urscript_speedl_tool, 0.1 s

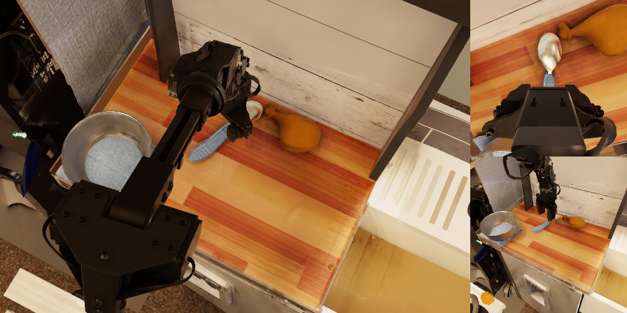R -15 717 335, -1 100 2, 67 2 -74, 46. Camera 767, 0 93 37, 100 0 0

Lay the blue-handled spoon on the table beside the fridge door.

speedl(in_tool([-0.002, 0.003, 0.019, 0.00, 0.00, 0.00]), a=5)
rq_move(48)
